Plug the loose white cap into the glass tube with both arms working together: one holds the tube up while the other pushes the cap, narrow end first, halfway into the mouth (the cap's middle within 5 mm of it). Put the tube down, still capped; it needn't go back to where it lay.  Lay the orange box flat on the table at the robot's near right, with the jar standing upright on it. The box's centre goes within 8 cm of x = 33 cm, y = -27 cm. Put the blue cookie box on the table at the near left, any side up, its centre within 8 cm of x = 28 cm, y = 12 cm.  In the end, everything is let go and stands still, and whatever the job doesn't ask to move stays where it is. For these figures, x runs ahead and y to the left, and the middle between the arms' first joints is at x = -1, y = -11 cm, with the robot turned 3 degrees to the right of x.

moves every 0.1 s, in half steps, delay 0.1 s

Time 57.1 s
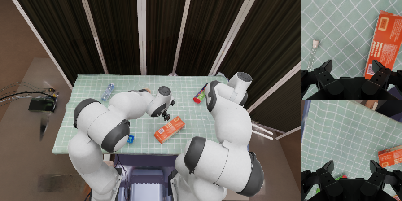C559 R608725373500600500406500466078e551623274 L519762383501600505575503434085e456631310

L461498548489490501500
L460498550491490500500
L457498558491488500500
L465498543491492500500
L463498547488490499500
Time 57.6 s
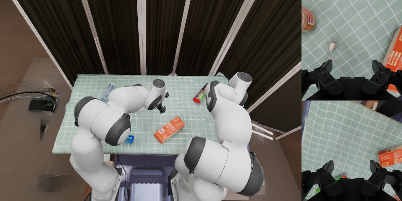C559 R608725373500600500406500466078e551623274 L510762397500600505581503442085e456633315

L463498549488490499500
L458498560488488499500
L466498545490492498500
L466500550490492498500
L466500550489490496500
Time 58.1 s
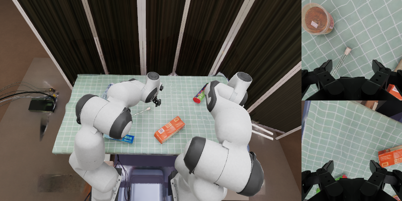C559 R608725373500600500406500466078e551623274 L503762409499600505586504450085e456635320

L461498558489488496500
L471498545489492496500
L468498549489490496500
L468500553489490496500
L467500556489488496500
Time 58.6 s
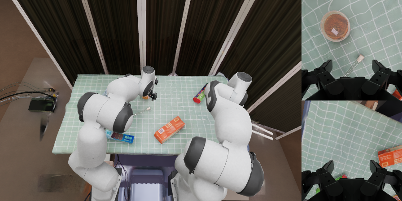C559 R608725373500600500406500466078e551623274 L495763421499600505591503458085e457639326

L473500546489490496500
L482516533489494496500
L493526519489498496500
L499534507491500495500
L501532502491500495500
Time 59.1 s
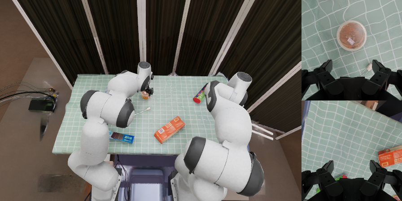C559 R608725373500600500406500466078e551623274 L490766430498600504593504464085e457643331

L503526501493500495500
L504518503493500495500
L504514505495500494500
L503512505495502494500
L502512504497502493500
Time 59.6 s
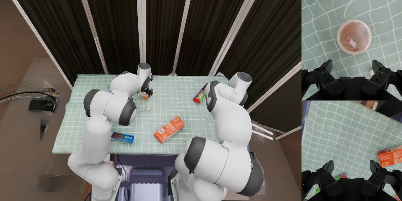C559 R608725373500600500406500466078e551623274 L489771431497600502594504466085e459646335

L504512503497502493500
L504506500497502493500
L507502497496502491500
L507498497496502491500
L508496494497504493500
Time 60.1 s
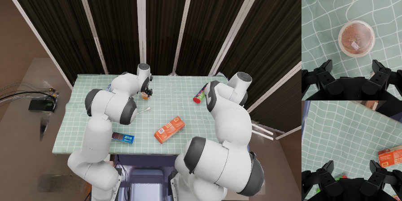C559 R608725373500600500406500466078e551623274 L488773432497600502594504467085e459647336

L508494494497504493500
L508496494497504493500
L508496494495504494500
L504496494496504495500
L504496494
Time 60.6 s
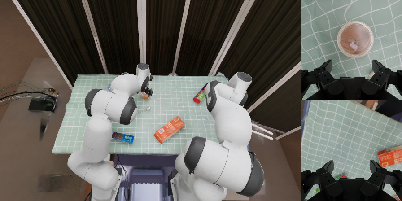C559 R608725373500600500406500466078e551623274 L489773432500600502594501465085e459647336

L501496493
L501496493
L501496493
L500496496
L498496496
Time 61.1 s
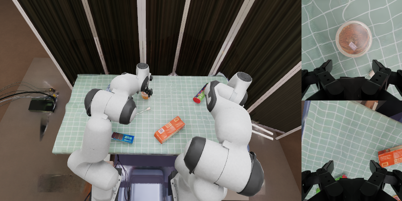C559 R608725373500600500406500466078e551623274 L489773431500600500593500465085e458647336

L498496496
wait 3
L505504506
L511512515
L511524515
L511538515
L508552512
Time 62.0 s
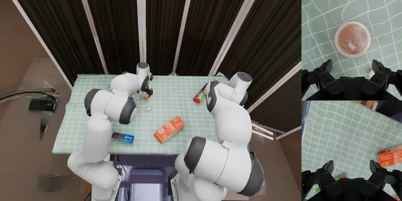C559 R608725373500600500406500466078e551623274 L490773432501600500593499464085e459648337

L506560513
L505562515
L504560518
L505552520506498499500
L506542522506498499500
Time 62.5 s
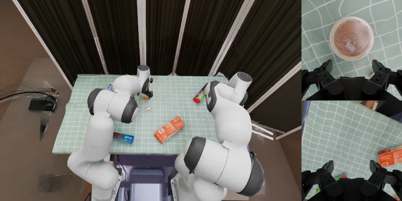C559 R608725373500600500406500466078e551623274 L490781431500600497594499465085e460651340

L509530524506500499500
L511522528506500499500
L515516540506500499500
L516516548506500499500
L514518542
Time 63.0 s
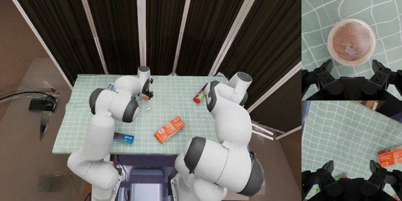C559 R608725373500600500406500466078e551623274 L491782433500600499594500465085e461654341

L513520540
L513520536
L512518534
L513518532
L512518530
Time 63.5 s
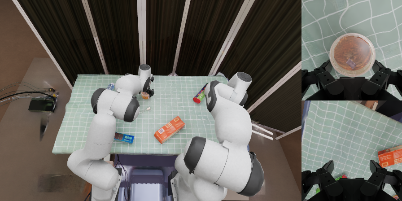C559 R608725373500600500406500466078e551623274 L493782438500600500593500465085e461656343

L512518530
L512518530
L510518526
L508518521
L505516515
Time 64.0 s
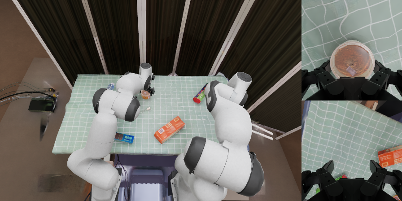C559 R608725373500600500406500466078e551623274 L494782441500600500593500464085e462659345

L506516513
L505516511
L504514509
L503512505
L502506504
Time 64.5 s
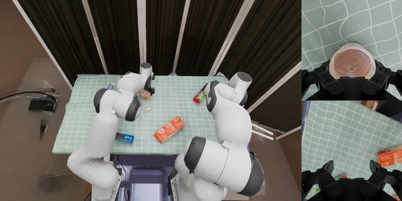C559 R608725373500600500406500466078e551623274 L494784442500600500593500464085e462661346

hold
hold
L500496500
L499496498
L498498496
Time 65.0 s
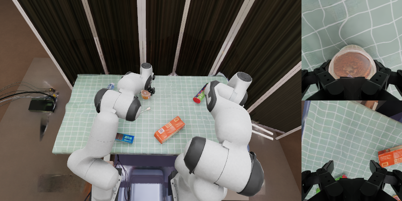C559 R608725373500600500406500466078e551623274 L495785443500600500593500464085e463662347

L498498496
L498498496
L498498496
L498498496
L498498496
L498498496
L498498496
L498498496
L498498496
L498498496
L498498496
L498498496
L498498496
L498498496500500500460
L499498498500500500460
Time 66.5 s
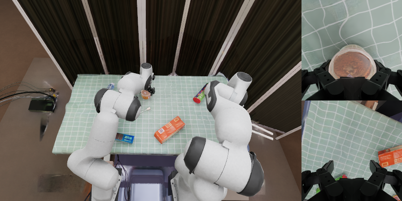C559 R608725373500600500406500466078e551623274 L495785443500600500594500465082e463661347

L499498498500500500460
L500498500500500500460
L501498502500500500460
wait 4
L501452502
L503408501
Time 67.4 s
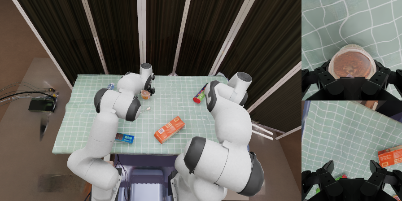C559 R608725373500600500406500466078e551623274 L494784442500600500594500465081e462659345

L509370487
L517350470
L525378446501508502490
L532416423502514504490
L536452409502520504490
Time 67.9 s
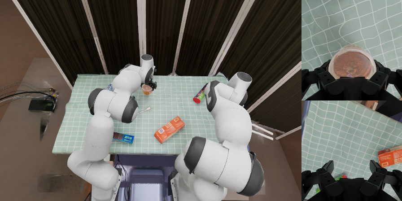C559 R608725373500600500406500466078e551623274 L499760439502600500593498463081e460650338

L523482427500516504490
L524496429502516504490
L524502431504518503490
L532504423504520503490
L528502442505516502490
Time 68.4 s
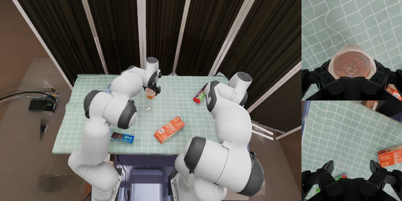C559 R608725373500600500406500466078e551623274 L505758424501600497589498455081e459642329

L531500439507518501490
L532500438509518500490
L537500429509520500490
L529500444507516501490
L532498442506516499490
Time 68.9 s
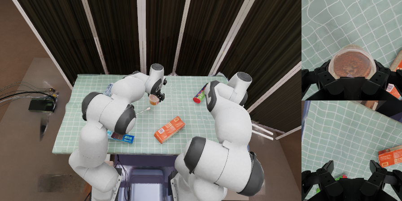C559 R608725373500600500406500466078e551623274 L512758410500600497584498446081e459638323

L533498440506516499490
L539500433508518498490
L530500448508516498490
L533500444508516498490
L536500441508516498490
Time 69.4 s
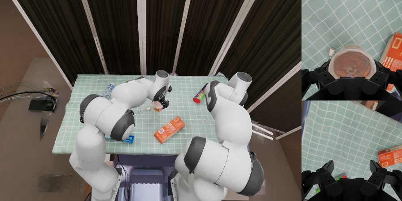C559 R608725373500600500406500466078e551623274 L519758398500600497579498439081e459635318

L541500432508518498490
L533500449506514499490
L536498445506514499490
L537498442508514498490
L543498433508516498490
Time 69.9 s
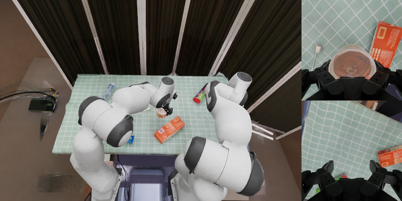C559 R608725373500600500406500466078e551623274 L525758386500600497573498431081e459633313

L535500448508512498490
L536502445508514498490
L538506444508516498490
L544508435507518497490
L537508451507514497490
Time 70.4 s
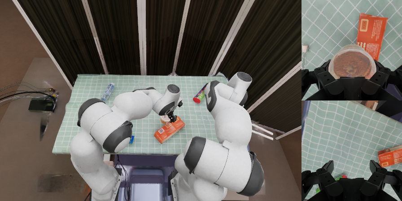C559 R608725373500600500406500466078e551623274 L532759372499600497566499425081e459631309

L533524458507512497490
L527536469507510497490
L525546475505508497490
L523544483505506497490
L523546493505504497490
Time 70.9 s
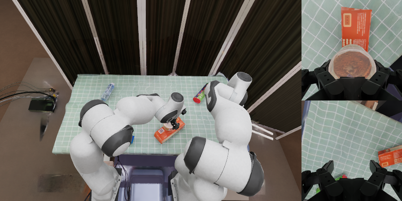C559 R608725373500600500406500466078e551623274 L535763363499600498561499421081e460631307

L521546503505502497490
L519544507505502497490
L518540509505500497490
L518534509505500497490
L518532509505500497490
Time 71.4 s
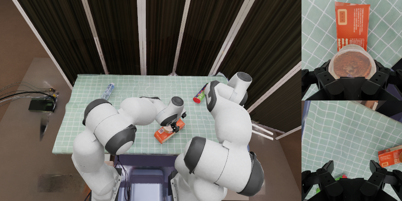C559 R608725373500600500406500466078e551623274 L536768362499600498560499420081e463633309

L519530511505500497490
L519532511505502497490
L519530511505502497490
L517526512505502497490
L517520512505500497490
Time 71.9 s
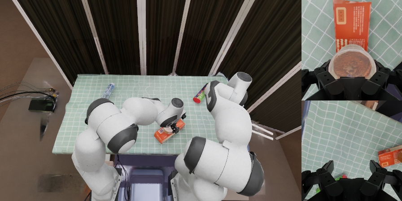C559 R608725373500600500406500466078e551623274 L536771362499600498560499420081e464634310

L517516512505500497490
L517512512505500497490
L517512512505500497490
L514512511
L511510510
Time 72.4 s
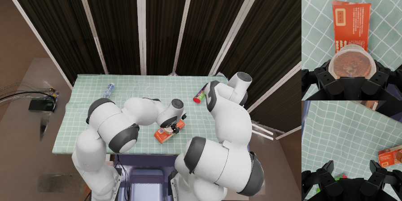C559 R608725373500600500406500466078e551623274 L537773362500600500560500420081e465634311

L507506510
L504502509
L503498507
hold
hold
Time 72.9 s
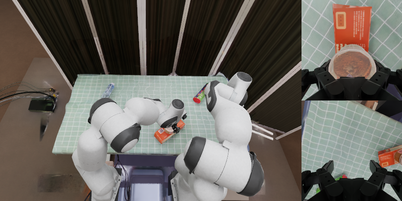C559 R608725373500600500406500466078e551623274 L538773364500600501560500420081e466635311

hold
hold
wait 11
L499498498500500500514
hold
L499494498
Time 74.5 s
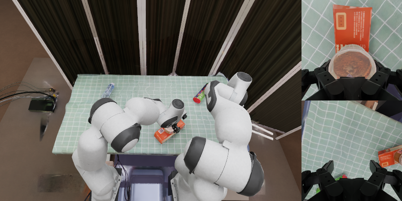C559 R608725373500600500406500466078e551623274 L538773364500600501560500420085e466635311

L496492497
L492482493
L489472490
L471434476
L454402464
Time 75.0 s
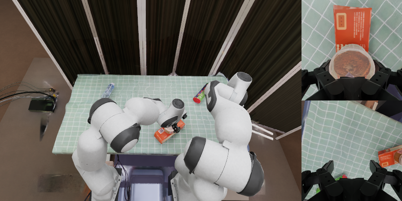C559 R608725373500600500406500466078e551623274 L538771363500600501560501420085e464633309

L440376453
L431360444
L444396452
L458436463
L473476471
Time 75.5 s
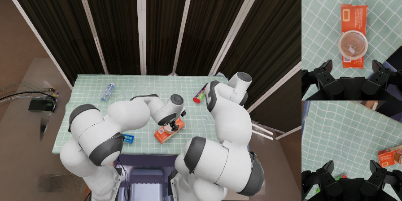C559 R608725373500600500406500466078e551623274 L531750359499600502561502421085e453627299

L483502479495502498500
L490510483495502498500
L494508487495502498500
L497504493496504497500
hold
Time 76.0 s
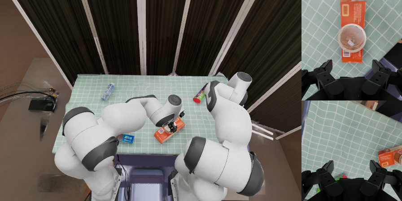C559 R608725373500600500406500466078e551623274 L529751356499600500561501421085e449625296

hold
L499498503
hold
hold
hold
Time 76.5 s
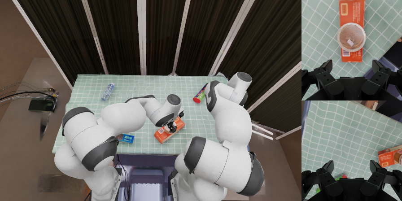C559 R608725373500600500406500466078e551623274 L528751356500600500560500420085e449625296

hold
hold
hold
hold
hold
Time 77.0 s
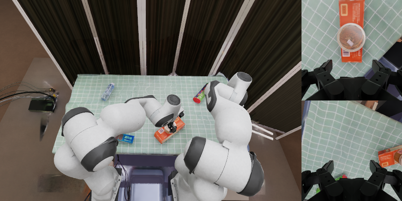C559 R608725373500600500406500466078e551623274 L528751356500600500560500420085e449625295

hold
hold
hold
hold
hold
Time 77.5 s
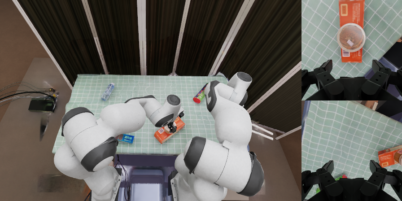C559 R608725373500600500406500466078e551623274 L528751356500600500560500420085e449625295

hold
hold
hold
hold
hold
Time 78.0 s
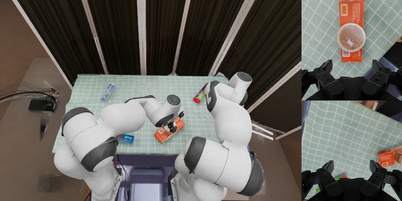C559 R608725373500600500406500466078e551623274 L528751356500600500560500420085e449625295

hold
hold
hold
hold
hold
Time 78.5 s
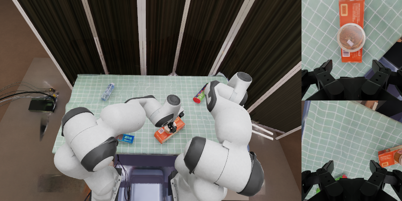C559 R608725373500600500406500466078e551623274 L528751356500600500560500420085e449625295

done
